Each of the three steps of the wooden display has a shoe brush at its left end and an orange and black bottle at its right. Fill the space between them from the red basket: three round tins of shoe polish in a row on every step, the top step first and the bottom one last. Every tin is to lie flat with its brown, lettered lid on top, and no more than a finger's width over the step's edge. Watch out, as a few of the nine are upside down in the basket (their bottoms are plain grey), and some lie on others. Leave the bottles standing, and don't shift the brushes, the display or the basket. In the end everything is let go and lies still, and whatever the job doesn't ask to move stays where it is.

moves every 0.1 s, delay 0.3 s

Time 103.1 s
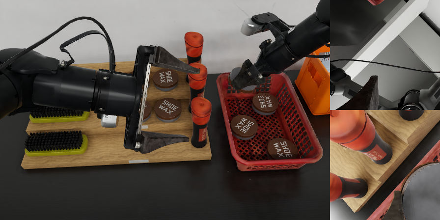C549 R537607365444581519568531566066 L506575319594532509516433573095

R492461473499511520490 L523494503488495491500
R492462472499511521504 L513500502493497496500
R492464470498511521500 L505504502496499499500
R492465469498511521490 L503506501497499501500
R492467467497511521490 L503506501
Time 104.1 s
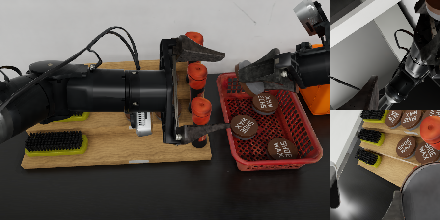C549 R532583338417544534555573539066 L516572320597520512501445584095

R495482479497506514500
R495483477497505514490
R496486484498503510490
R496487486498503509504
R495488486499502509500
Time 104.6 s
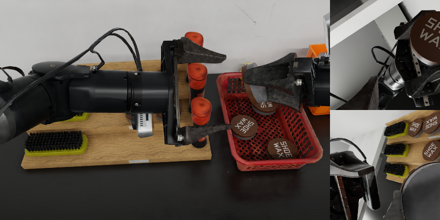C549 R531577330415530542545584530066 L516572320597521512501446584095

R495489486499502508490
R496490487499502507490
R497490489499501507504
R497491489499501507500
R496491489499501506490
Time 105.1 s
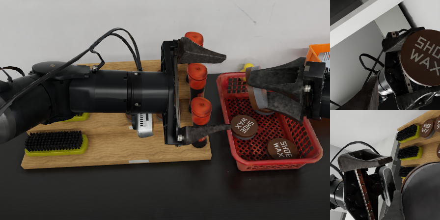C549 R530575326414524545538589525066 L516572320597521512501446584095

R496490489500501506490
R497491492500500505504
R498493494500500503500
R498494496501499502490
R498495496
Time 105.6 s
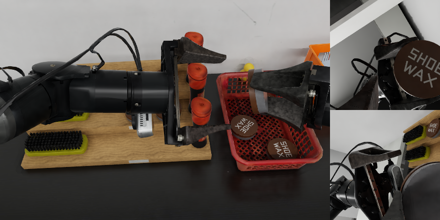C549 R530573323414520547533592522066 L516572320597521512501446584095

R497495496501499501504
R497495496
R498496497501499501490
R499497498
R499498499500499501504
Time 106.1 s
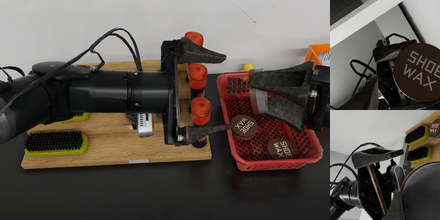C549 R530573322414519547533592523066 L516572320597521512501446584095

hold
R499499499500499500490
hold
R500499499500499500504
hold
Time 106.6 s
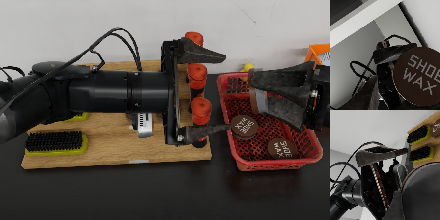C549 R529572322414518547532592523066 L516572320597521512501446584095

R500499500500500500490
R500500501
R501500501501500500504
L506501501500500499493
R501500501501500500490 L512502501500500499493
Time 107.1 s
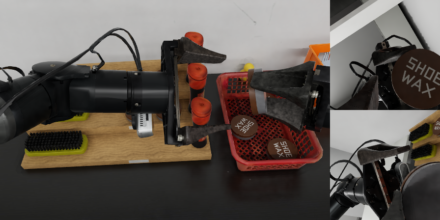C549 R529572322413518546531592523066 L516572320597521512501446584095

L516502501
R500500501500500500504 L517501503
L512499504
R500500500500500500490 L511497503
L510496502
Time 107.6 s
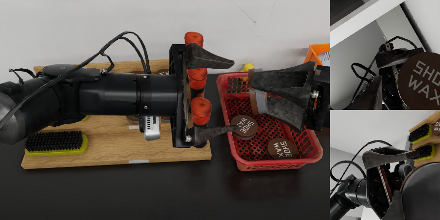C549 R529572322413518546531592524066 L521574320597521512501447585089

R500500500500500500504 L510495501
L508495501
R500500500500500500490 L508495501
L508495502
R500500500500500500504 L509495502
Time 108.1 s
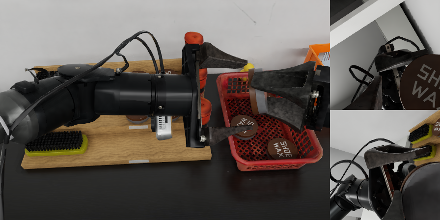C549 R529572322413518546531592524066 L524573319597521512501446584089

L507496502
R500500500500500500490 L504497502
L502498502
R500500500500500500504 L501498503
L501498502
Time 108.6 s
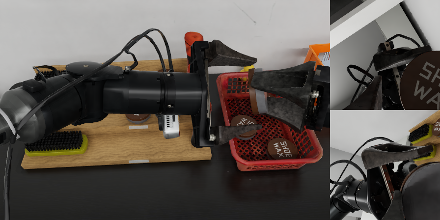C549 R529572322413518546531592524066 L527572319597521512501445584089

R500500500500500500490 L501498502
L500499501
R500500500500500500504 L500499501
hold
R500500500500500500490 L500500500500501501492
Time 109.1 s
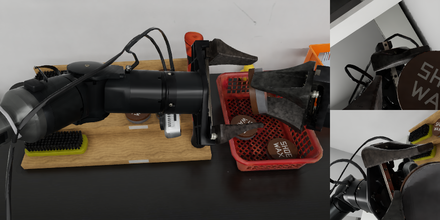C549 R529572322413518546531592524066 L527572320597520512501446584089

L500500500500501501492
R500500500500500500504
L499502499
R500500500500500500490 L499502499
hold
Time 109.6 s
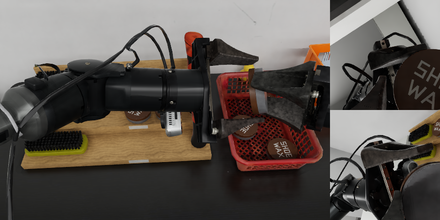C549 R529572322413518546531592524066 L527571320597520512500446584081

R500500500500500500504
hold
R500500500500500500490 L500500499500500499477
L500499499500500499477
R500500500500500500504 L500500500500500500489
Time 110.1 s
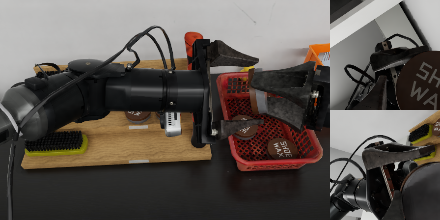C549 R529572322413518546531592524066 L527572320597521512501446584081

L500500500500500500493
R500500501500501500490 L500500500500500500493
L500500499500500500493
R500500501500500500504
hold
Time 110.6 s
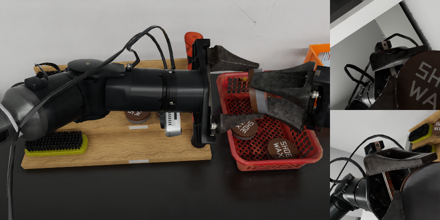C549 R529572322413518546531592524066 L527572320597521512501446584066

R500500501500501500521
R500500500500500500521
R500500501500500500513
hold
hold
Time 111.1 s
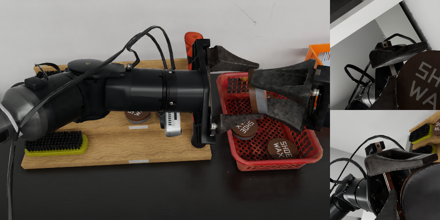C549 R529572322413517546531592524085 L527572320597521512501446584066

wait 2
R510502499501498497500 L489503503
R520501499502496494500 L478507505502501501490
R522510503505491489488 L475509505508505505490
R517519507507487485488 L475508504514508509490
R512527511508485482494 L478508502518511512490
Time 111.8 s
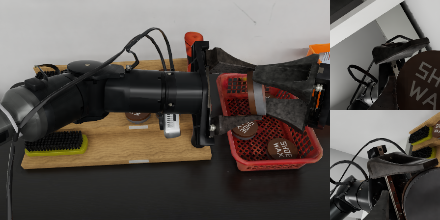C549 R532571323413518547533591525086 L525574320597521511502447585066

R510529514509485481500 L480509504520511513490
R508530515509485481500 L481511506520511513490
R507531516509485481500 L481514507519511513490
R506531516509485481500 L480515508519511513490
R505531516509485481500 L480515509519512514490
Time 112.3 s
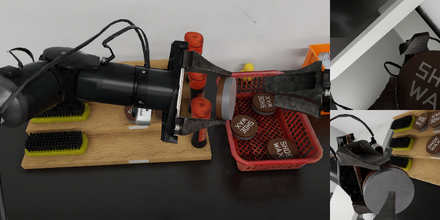C549 R538581330412536532547576545075 L515578322593535504523431569066

R504532517509484481500 L480515510520512513490
R504532518509484481500 L480515510520511513490
R504533519510485481500 L479516510520511513490
R504534521510486481500 L479515511519511513490
R504534522510486481500 L478515512519511513490
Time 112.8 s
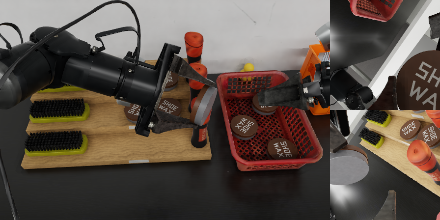C549 R539592337417552521552558563075 L507584325587550501544423547066

R504534523510486482500 L478515512519511513490
R504534523510486482500 L477515513519512513490
R503534524510486481500 L477515513520512513490
R503534525510485481500 L477515514520512513490
R503535525510485481500 L476514514519512513490
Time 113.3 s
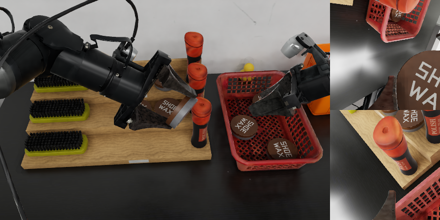C549 R540607347430570513547532582075 L498590328576566502564425516066

R503535524510485481500 L476514516520511513490
R503536524509486481500 L475513517520511513490
R503538517508489485500 L474514517520511513490
R503540511506492489500 L473513518520511513490
R503528505504496494500 L473514519520511513490
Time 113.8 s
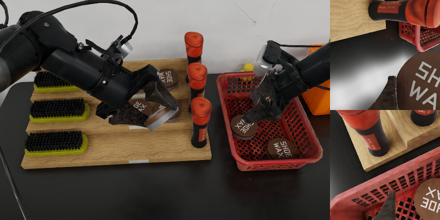C549 R539621355445583509534513593075 L490596331565576505576436489066

R502516501501499497500 L472514518520511513490
R502507498 L471514518520511513490
R501503498 L470513519521510513490
R501503498 L469511519521510513490
R501503497 L468509520522511513490
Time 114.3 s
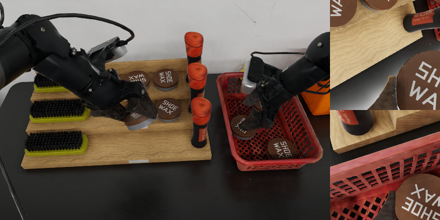C549 R540630358451587510528505596075 L480602335553584513581455462066

R501503498 L468508520521511513490
R501502498 L471507518519509512490
L475505516516507510490
L479502514513505508490
L482500513512504507490
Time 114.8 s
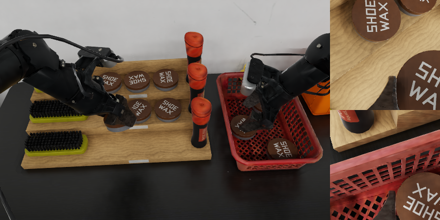C549 R540631358452587510528505596075 L468609341542587525578479441066

L485499511510503506490
L487499510509503505490
L488498509508502504490
L488498509508502504490
L488498509508502504490
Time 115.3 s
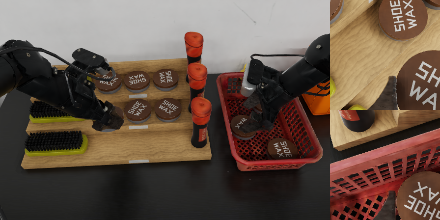C549 R540631357452587510528505596075 L462612343537587532574493434066

L490497509508501503490
L493495508506500502490
L495494507505499501490
L497494506504499500490
L497494506504499500490
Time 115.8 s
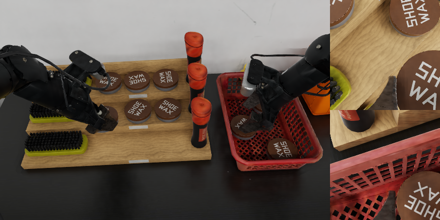C549 R540631357452587510528505596075 L459613344535587535572498431066

L497494506504499500490
L497493506504498500490
L498494505503498500490
L499496503
L499498501
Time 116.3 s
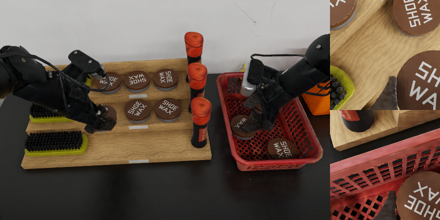C549 R540631357452587510528505596075 L458613345535586537572500431066

hold
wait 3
R500505499 L500506510
R501511497 L500512519
R501515498 L500517529
R500517499 L500522533
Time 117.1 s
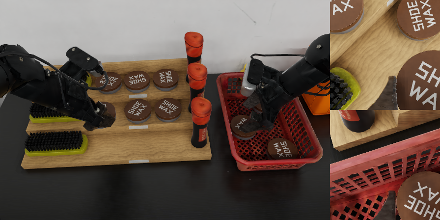C549 R540632357452587510528505596075 L458612347534586538573502431066

R499517500 L499523533
R499519500 L499523532
R499515500 L499523522500501500504
R499509500 L500523511500501500490
R499506500 L501521504500501500493
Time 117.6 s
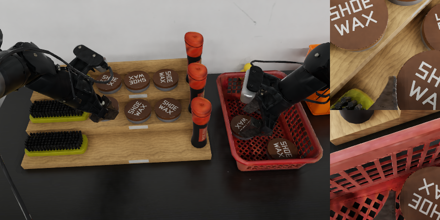C549 R541636357453587511529504596075 L458619358534586538573501432066

R499505500 L501519502499501500493
R499505500 L501515500499501500493
R499505500 L501512499
R499504500499499500484 L501509498
R500502500500500500484 L501508498
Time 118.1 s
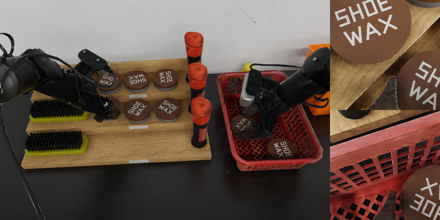C549 R540638357453587510528504596075 L457625361534585540573502432066

R500500500500500500492 L501508498
R500500501500500500493 L501507499
R500500500500500500493 L501506499
R500500500500500500493 L501504499
L501502499
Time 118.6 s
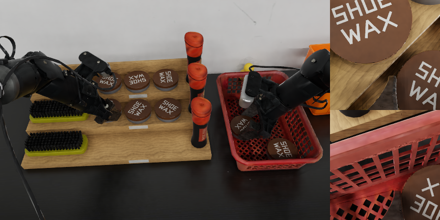C549 R540639356452587510528505596066 L457626361535585539573502432066

hold
L501500500499500500514
L500501500499500500510
L501500500500500500505
L500500499
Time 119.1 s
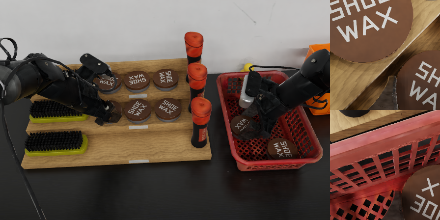C549 R540639356452587510528505596066 L457627361535586539573501432073

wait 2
R500487500501501500490 L500489499
R500474500501502499490 L500477499
R499460498502504499504 L497473492500499500507
R499450495503506498500 L493471485501499500507
R499452494504506498490 L491476483
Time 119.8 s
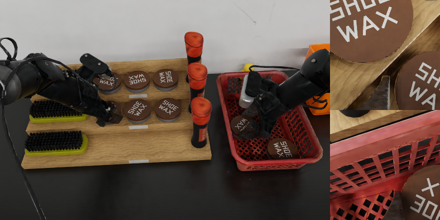C549 R541638357453588510529505595066 L457626361534586538573501432076

R498456487503507498490 L487482476502496500500
R497459480503508498504 L484484469502494500500
R494466470502508498500 L482485466503492500500
R492473466502508497490 L481484468504491499500
R488482465502508497490 L480484468505490499500
